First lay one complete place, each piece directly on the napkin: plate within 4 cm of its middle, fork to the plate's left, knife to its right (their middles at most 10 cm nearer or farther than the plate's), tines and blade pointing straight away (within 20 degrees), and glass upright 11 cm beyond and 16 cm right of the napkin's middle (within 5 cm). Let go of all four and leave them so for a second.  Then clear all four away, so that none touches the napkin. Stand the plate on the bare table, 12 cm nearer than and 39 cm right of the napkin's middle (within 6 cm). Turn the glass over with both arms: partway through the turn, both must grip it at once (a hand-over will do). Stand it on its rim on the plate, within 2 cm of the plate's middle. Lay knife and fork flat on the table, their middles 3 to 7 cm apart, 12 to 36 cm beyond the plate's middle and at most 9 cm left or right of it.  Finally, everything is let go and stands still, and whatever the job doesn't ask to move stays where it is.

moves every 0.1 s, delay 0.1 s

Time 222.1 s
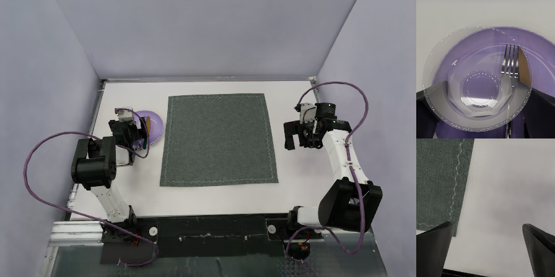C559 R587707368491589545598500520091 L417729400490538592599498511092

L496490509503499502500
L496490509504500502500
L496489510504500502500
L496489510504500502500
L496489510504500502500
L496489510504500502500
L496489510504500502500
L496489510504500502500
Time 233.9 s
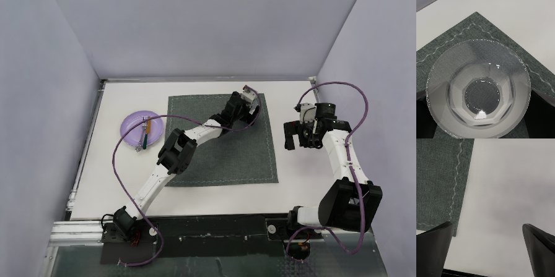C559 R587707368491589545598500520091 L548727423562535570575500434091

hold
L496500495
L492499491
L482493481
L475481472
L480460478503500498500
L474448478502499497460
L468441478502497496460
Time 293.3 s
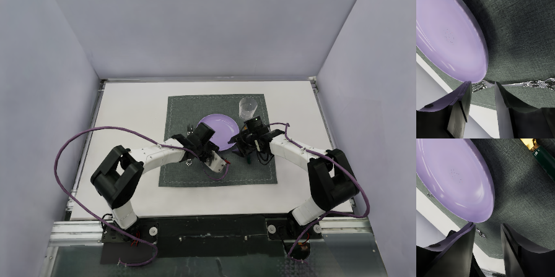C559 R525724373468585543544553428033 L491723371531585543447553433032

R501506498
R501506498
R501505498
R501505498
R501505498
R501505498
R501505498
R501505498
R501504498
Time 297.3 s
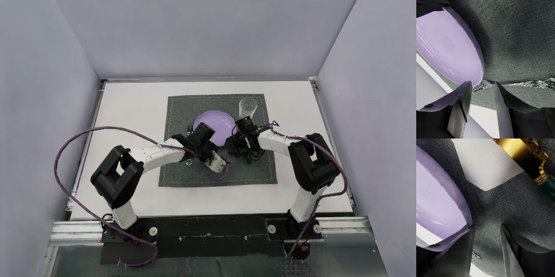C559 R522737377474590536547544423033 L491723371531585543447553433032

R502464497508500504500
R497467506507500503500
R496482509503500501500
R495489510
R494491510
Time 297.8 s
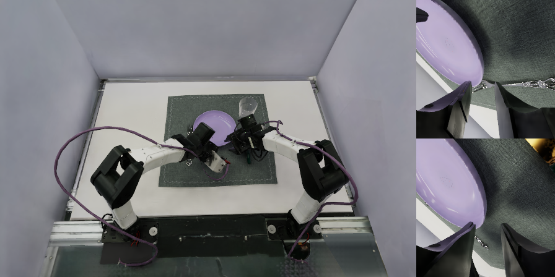C559 R521729378471586542545551427033 L491723371531585543447553433032

R495493509
R496493507
R498493505
R499492503
R499492502
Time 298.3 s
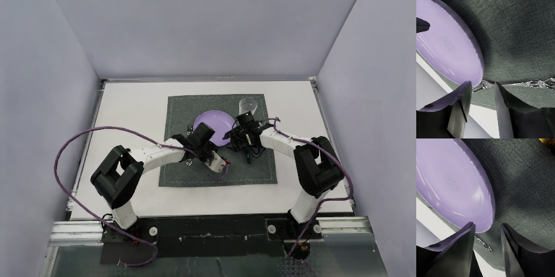C559 R520729381471586542545551427033 L491723371531585543447553433032

R500491502
R500491502
R499492502
R499491502
R499491502
R499491502
R500491502
R500491502
R500492502
R500492502
R500492502
R500492502
R500493502
R500492502
R500492502
R500493502
R500492502
R499493502
R499492502
R500492502
R500492502
R500493502
R499496503500500500500
R499499503
R498505505498500499500
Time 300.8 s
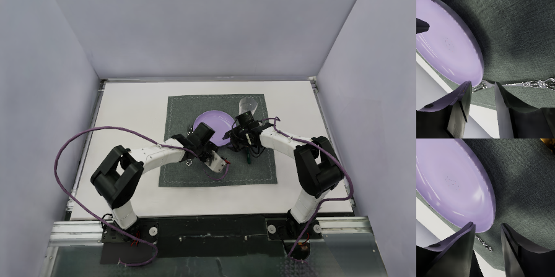C559 R520729381471586542545551427033 L491723371531585543447553433032

R498510504497500499500
R498510505497500499500
R499505503
R498501504499500500500
R498500504499500500500
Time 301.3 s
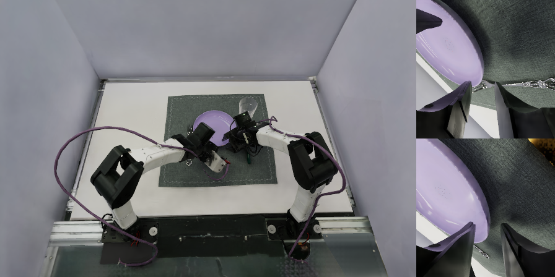C559 R519734382473589538546546425033 L491723371531585543447553433032

R498502505
R499504503498500499500
R499504502
R499501502
R499498502
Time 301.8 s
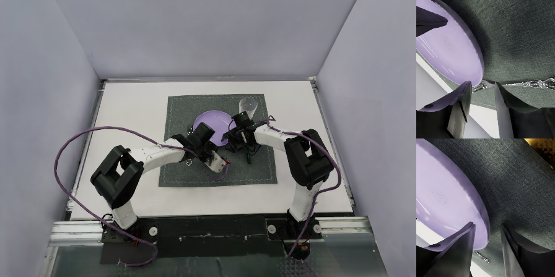C559 R519737383474590536547544424033 L491723371531585543447553433032

R499496502
R499496502
R499496502
R499496502
R499496502
R499496502
R499496502
R500496501
R500498500
hold
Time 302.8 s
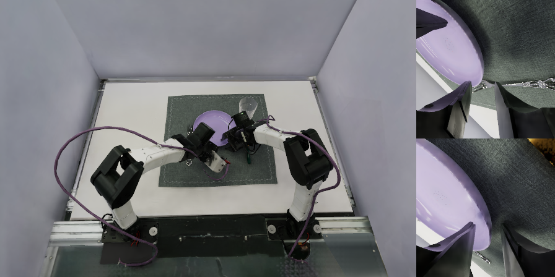C559 R519736383474589536547545424033 L491723371531585543447553433032

hold
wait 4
R501499499499500500468
R500499500499500500468
R500498500499500500480
R500498501
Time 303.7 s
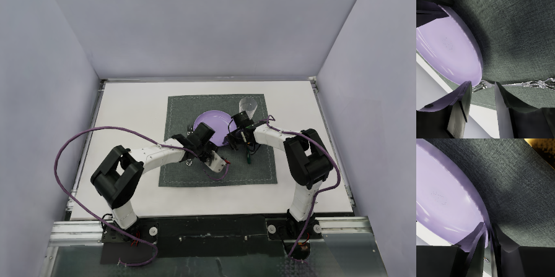C559 R519736383474590535547544423005 L491723371531585543447553433032

R499498501
R499498502
R499492502
R499486502
R503473498501501501497
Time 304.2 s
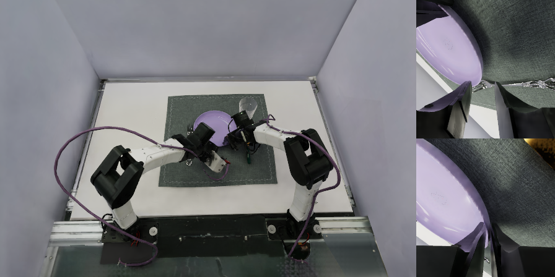C559 R519736382475591534547542423005 L491723371531585543447553433032

R506462495502503501497
R516461486503507501497
R524463479504511502497
R526475477503511502497
R534494469500513500497
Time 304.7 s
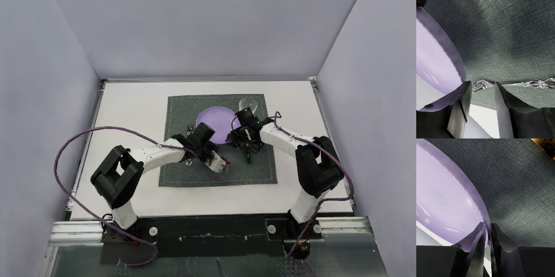C559 R522725379476589538543545422005 L491723371531585543447553433032

R536505468498514499497
R541509467498516499497
R533505478499514500497
R535502483501515501497
R538503484501515501497
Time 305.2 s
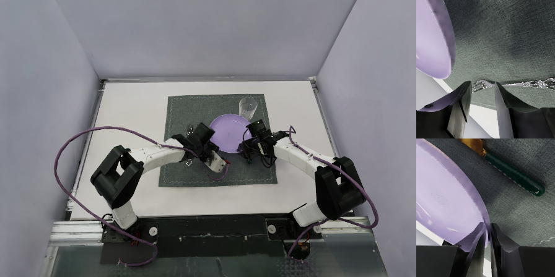C559 R533724367482590539532543416005 L491723371531585543447553433032

R546507479501516500497
R537504484501513500497
R536504486501513500497
R538506485500513500497
R547510481499515499497
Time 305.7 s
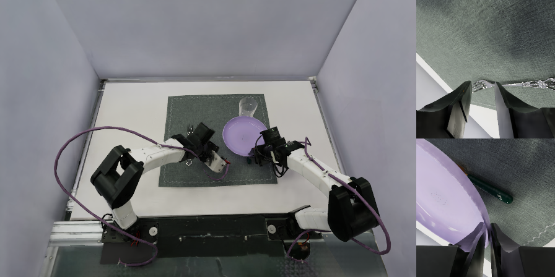C559 R546723361487589543518545413005 L491723371531585543447553433032

R538509483499512499497
R537508483499512499497
R538510482498512500497
R546512478498514500497
R536511481498510500497
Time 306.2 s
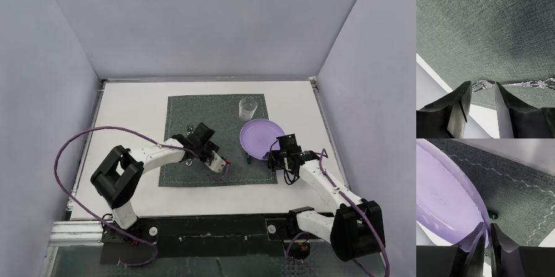C559 R561724357496589546502546411005 L491723371531585543447553433032

R532510482498508500497
R532511484497507501497
R541512483497510501497
R531512485497507501497
R529511488498506501497
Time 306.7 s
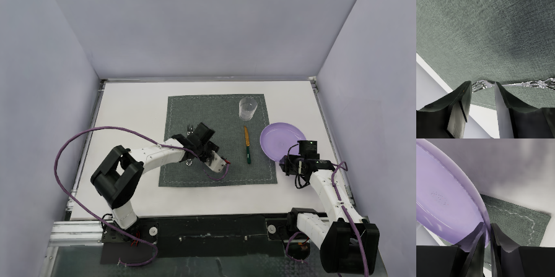C559 R579724352506589546484546413005 L491723371531585543447553433032

R530511491498505501497
R539511493498508502497
R531511494499506501497
R525513497500504501497
R521513501502502501497
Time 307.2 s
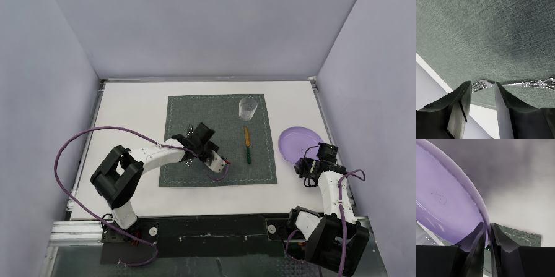C559 R592726349512590541472543414005 L491723371531585543447553433032

R522513502502503501497
R520512502503503500497
R512515502
R506516502503499500497
R503517502
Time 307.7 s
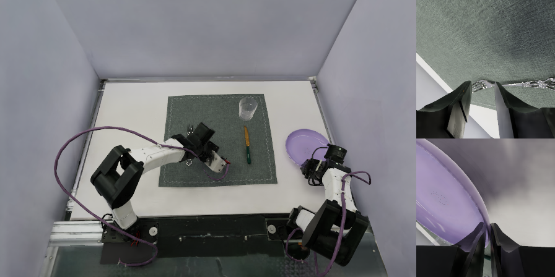C559 R599729350514590540468543416005 L491723371531585543447553433032

R503516502
R503514502503499501497
R503512501503500501497
R501512501503499501497
R500512501503499500497
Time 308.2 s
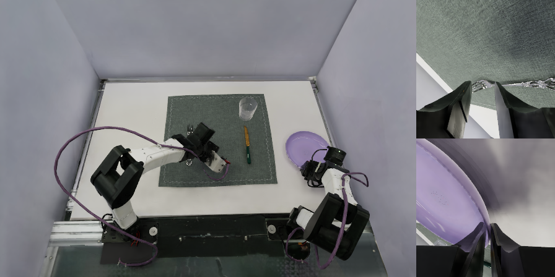C559 R600733350514591540467542416005 L491723371531585543447553433032

R500512500
R500510500
R500507500
R500506500
R499506499
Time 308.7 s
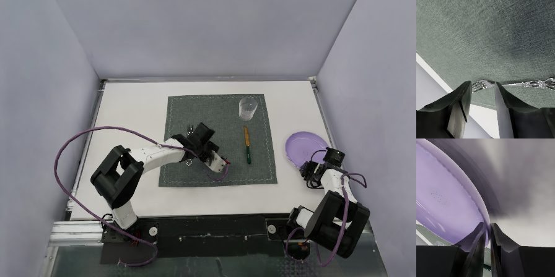C559 R600735350514590541467543416005 L491723371531585543447553433032

R499506499
R499506498
R499506498
R499506498
R499506498
R499506498
R499505499
R499503500
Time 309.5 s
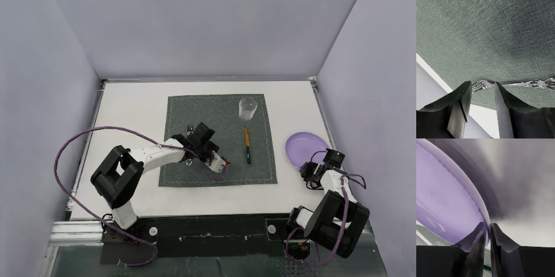C559 R600736350514590541467544416005 L491723371531585543447553433032

hold
hold
hold
hold
R500500500500500501529
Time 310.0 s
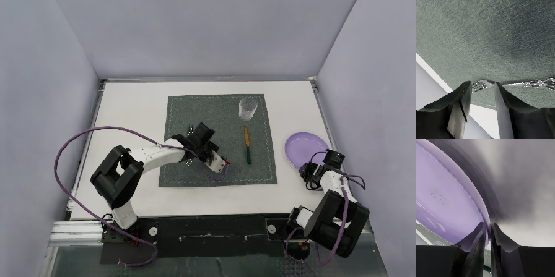C559 R600736350513590542468544416005 L491723371531585543447553433032

R500500500500500501529
R500500500500500500524
hold
R499502498
R498502497
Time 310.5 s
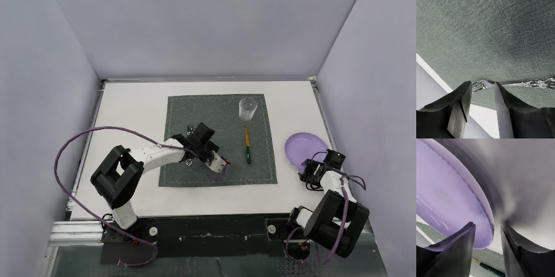C559 R600736351513589544468546417033 L491723371531585543447553433032

R498502497
R498500495500500499500
R497497494502500498500
R496490491508500494500
R496484490513501491500
R496480489517501488500
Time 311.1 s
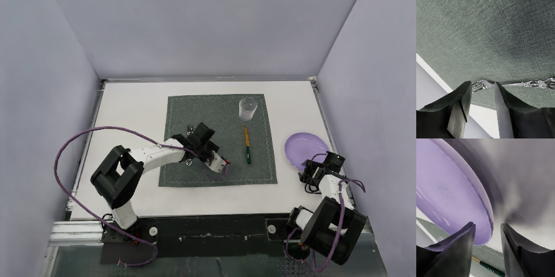C559 R600734350517586549469552420033 L491723371531585543447553433032

R496478489518501487500
R489482493514498488500
R482487496510496489500
R469498500501491490500 L498499500499498499540
R460506502496489491500 L495498500499497497540
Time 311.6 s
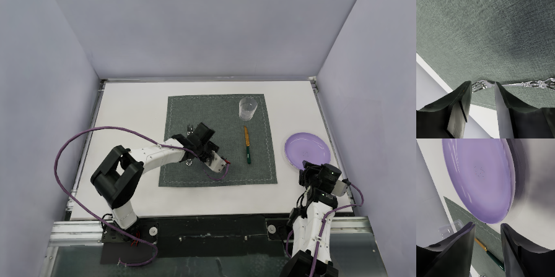C559 R596723349527565571485576437033 L491723371531585543447553433037

R470509501493493493500 L495498500499496496540
R474509502493495491500 L490496499497493493521
R477508504492496490500 L484492500497490489517
R477505505493495490500 L484488502497489487507
R474498511496494489500 L481483503498487484500
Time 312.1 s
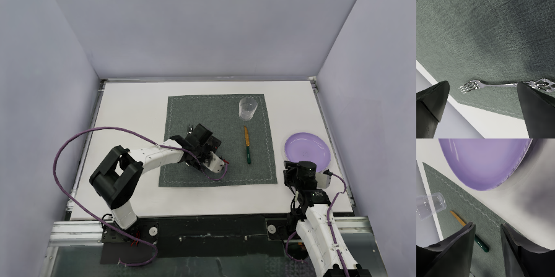C559 R576729350516570570510569428033 L487724369531586542454552428091

R475487517501494489500 L483481503497486482500
R476482521503494490500 L485485502497487484500
R471482522503493490500 L484485502497487483500
R470483523503493490500 L484486501497486482500
R470484521503493491500 L484488500496488483500
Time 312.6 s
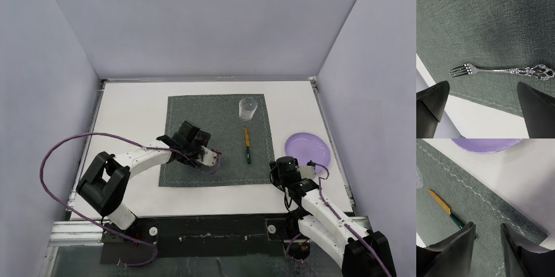C559 R566730352514572568527563427033 L481721370536582544472555421091

R467484522503491491500 L484485501497487483500
R466484522503491490500 L485483502497487482500
R468485520503491491500 L486486501497488483500
R464485521502489490500 L484486501497487482500
R464488520501488489500 L484486501497487482500
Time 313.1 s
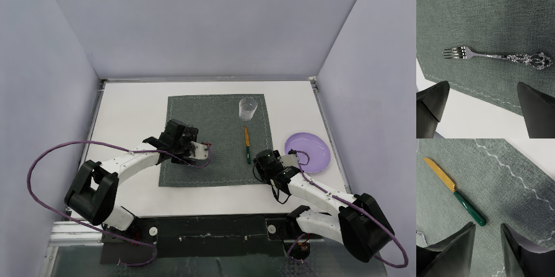C559 R552730357509574566545556431033 L474718369541578547494554416091

R467486518502488490500 L486487501497488483500
R464487518501487489500 L485485501497488483500
R463489517501486488500 L485485502497487482500
R465490516500488489500 L486487501497489483500
R464492515499487488500 L485486501497488482500
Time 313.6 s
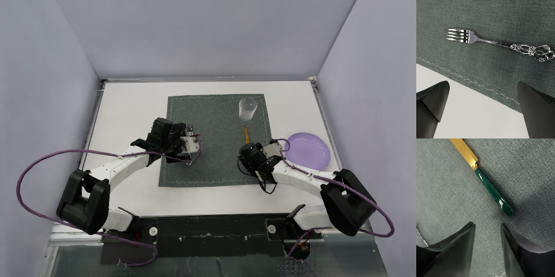C559 R535730363503576565564548440033 L466716369545573552519549415091

R465493514499486487500 L485486500497488482500
R467494512498487487500 L487486500497489483500
R465495511498485487500 L486486500497488483500
R464495510497484486500 L485485501497488482500
R467495508497485487500 L486488500498489484500
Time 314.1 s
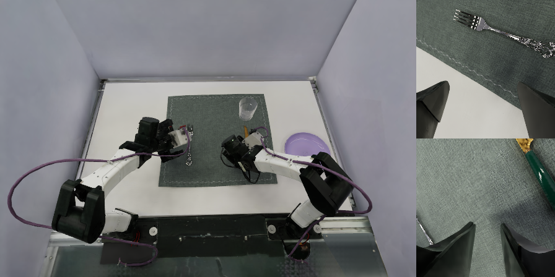C559 R523729368501577564576540450033 L460713369547568556537542417091

R463496508496484487500 L485487500498488483500
R462498506495483487500 L485486500498488482500
R465498505495485488500 L487486500498490483500
R463498504495484487500 L485485501498489483500
R463498503495483486500 L485485501498489483500
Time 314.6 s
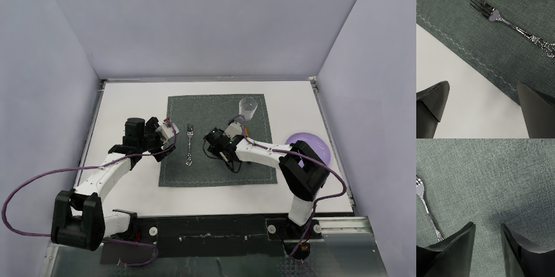C559 R508730373498580560588530464033 L453710369548563561557531424091

R466498503495484487500 L487487500498490484500
R464499503495483487500 L485487500498489483500
R466500502494483486500 L485487499498489483500
R467498502495484487500 L486487499498490484500
R470498500495485488500 L488487500499491485500
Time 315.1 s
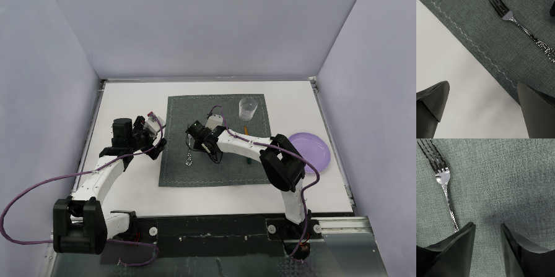C559 R493730378495583556596519480033 L446708370547558566572517433091

R478499496495487488500 L491488500499493487500
R482498496495488489500 L493489500500494488500
R485498495496490490500 L493490500500495490500
R488499494496491491500 L495490500501496491500
R491498493497493492500 L497491500501497493500
